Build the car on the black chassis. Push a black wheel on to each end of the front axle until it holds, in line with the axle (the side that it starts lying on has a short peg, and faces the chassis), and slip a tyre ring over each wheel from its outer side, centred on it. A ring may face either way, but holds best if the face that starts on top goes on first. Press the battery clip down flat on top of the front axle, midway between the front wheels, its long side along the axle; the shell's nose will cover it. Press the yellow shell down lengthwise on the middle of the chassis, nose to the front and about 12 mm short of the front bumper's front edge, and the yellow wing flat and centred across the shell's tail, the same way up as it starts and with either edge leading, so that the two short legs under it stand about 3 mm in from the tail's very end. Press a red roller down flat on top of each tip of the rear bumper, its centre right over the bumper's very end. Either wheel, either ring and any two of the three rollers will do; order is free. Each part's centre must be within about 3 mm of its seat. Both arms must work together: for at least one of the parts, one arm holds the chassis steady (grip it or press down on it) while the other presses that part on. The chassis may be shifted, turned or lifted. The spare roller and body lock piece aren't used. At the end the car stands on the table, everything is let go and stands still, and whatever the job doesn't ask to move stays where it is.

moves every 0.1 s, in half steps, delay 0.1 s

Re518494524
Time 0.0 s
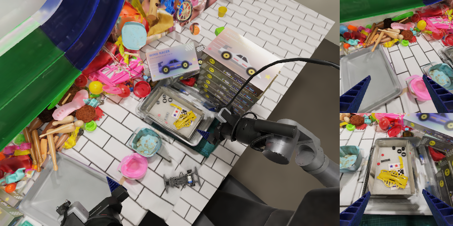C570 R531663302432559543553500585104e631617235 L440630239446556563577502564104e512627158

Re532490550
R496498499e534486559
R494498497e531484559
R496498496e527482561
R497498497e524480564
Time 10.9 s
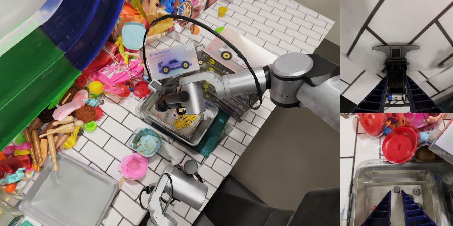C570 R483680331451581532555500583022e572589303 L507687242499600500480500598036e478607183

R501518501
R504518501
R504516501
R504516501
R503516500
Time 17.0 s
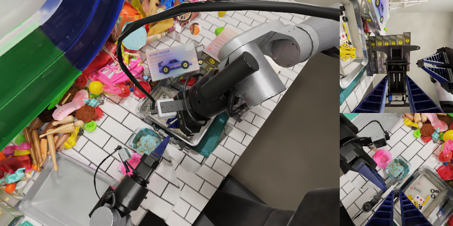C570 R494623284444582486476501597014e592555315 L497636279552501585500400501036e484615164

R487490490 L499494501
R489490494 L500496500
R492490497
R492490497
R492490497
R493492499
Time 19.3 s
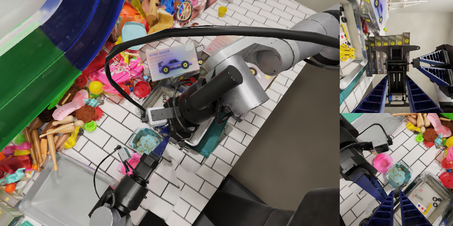C570 R488627281443581485474500597014e586559314 L496635279552500585500400500036e484615164

R504510501
R503506500
R503506500
R503506500
R504506501
R504506501
R503504500
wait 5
R500500500500500500514
R500498500500500500509
R499498499500500500505
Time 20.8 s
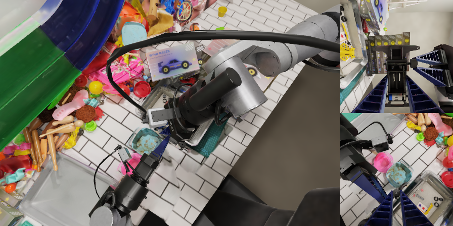C570 R489629281444581485475500597023e586559314 L497635279552500585500400500036e484615164

R493492499 L497504500
R493492499 L497504500
R493490499 L497504500
R494490497
R494492497
R496494499
R497496500
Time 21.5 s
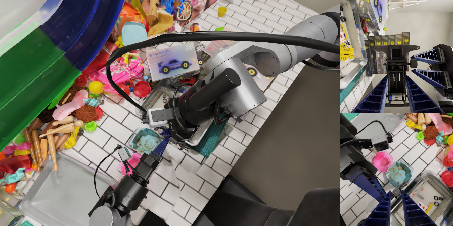C570 R489628281443581485475500597023e587559314 L497635279552500585500400500036e484615164

hold
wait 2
R517484509501506501500
R534470517501512501500
R542478534501522501506
R545492548501530501506
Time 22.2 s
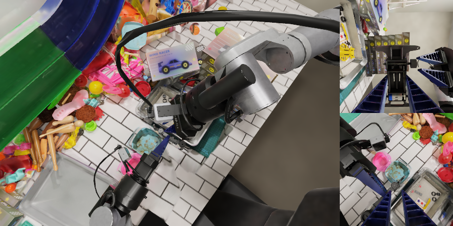C570 R493623285441580491485500599024e592556315 L497635279552500585500400500036e483615164

R537502537501522501500
R531512540501522501500 L500500500479500467490
R532522552501530501500 L500500500459500433490
R527520541500524500500 L501502499469500449490
R518532538500524500491 L501502499469500449490
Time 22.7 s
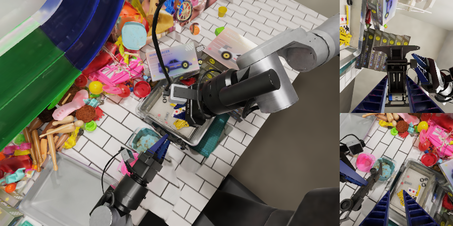C570 R501626297439579506508499600027e601556315 L496635279552500585469407519036e482614164

R511544551501530501491 L500500500456500431490
R511540537500522497494 L501502499468500450490
R503542534500524497500 L501502499470500450490e503502497
R494550542501532501500 L503500500459500431490e503502497
R500546531500524500500 L503500500469500446490
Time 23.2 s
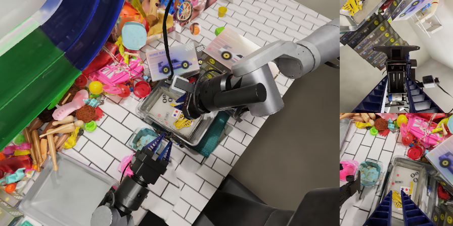C570 R501635308441577523534498594019e599562315 L496635279552500586425453546036e481613163

R497546531500524500500 L503502497468500448490
R490554541501530501500 L501500499458500432490
R496548527499522499500 L504498499470502450490
R496548530499524499500 L487498499490502482490
R490554541501532501500 L467498499
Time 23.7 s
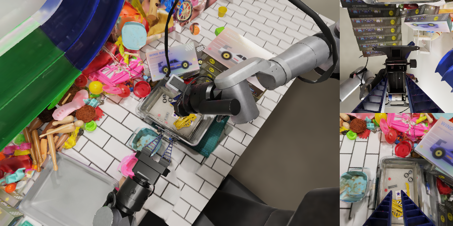C570 R498646317446576536554499584019e592572313 L495635279553500585415500553036e479612163

R496548530501524499500 L467500499
R496546530501524499500 L456500499
R489552540501532501500 L438500497
R496546530500524500500 L445498501
R496546533501524499500 L463498500
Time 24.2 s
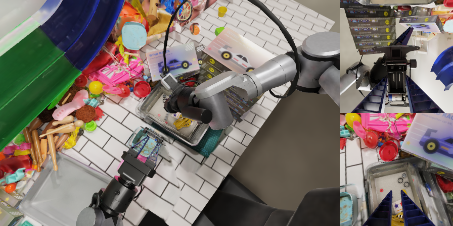C570 R495657325455576548573500568019e583582309 L483635278552501585415500552036e476609168

R493554541503532500500 L470498499
R496546530500526500500 L476498501
R500540528501522499500 L490498501
R496538527501522501500
R496534521500518500500
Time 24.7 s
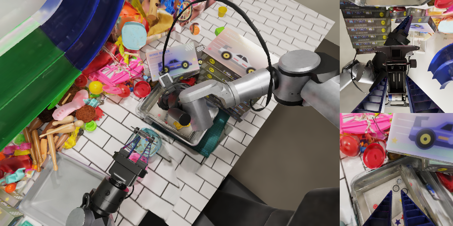C570 R492668333467575558587500550019e575589304 L478635278552501585415500552036e475607172

R500528520500516500500
R497518514501512501500
R497514511501508501500
R497514508500508500500
R499512507500508500500
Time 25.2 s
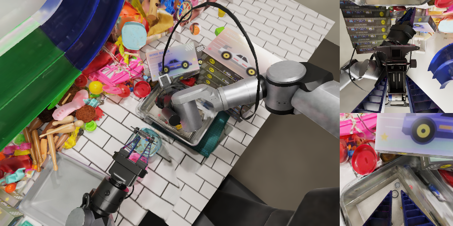C570 R492674336473575561591500541019e570592299 L478635278552500585415500552036e475607172

R497510506
R499510507501506501500
R499510507501506501500
R499510504500506500500
R499506504
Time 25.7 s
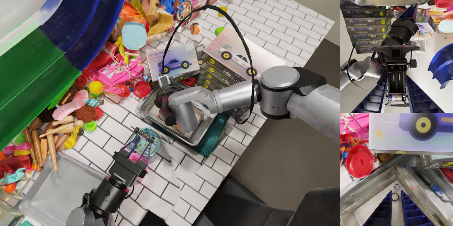C570 R491676338476574562593500536019e567594297 L478635278552500585415500552036e475607172

hold
hold
hold
hold
R499506499
R500512500500504500500
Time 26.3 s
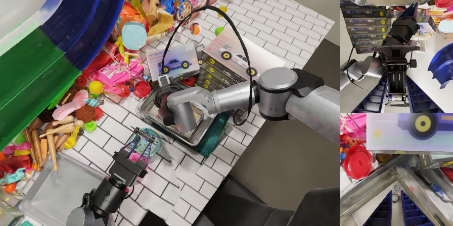C570 R491677338476574562594501535019e565595296 L478635278552500585415500552036e475607172

R503520500501506499500
R503524500501506499500
R503526500500506500500
R506524503500508500500
R507518501
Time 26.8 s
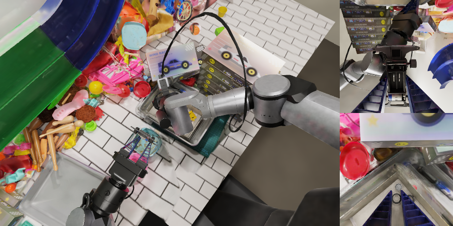C570 R491682338479574564596501529019e562596292 L478635278552500585415500552036e475607172

R504512504
R503512508
R501512510
R500510508
R500506508
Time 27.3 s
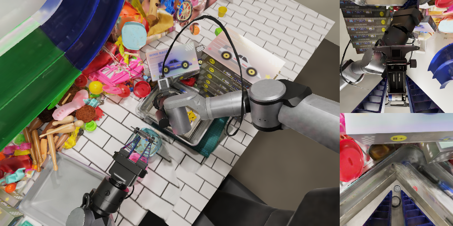C570 R491685339480574564596501529019e560597290 L478635278552500585415500552036e475607172

R500504508
R500504506501500499481
R500502500501500499481
R500500500500500500487
R500502500499500499487
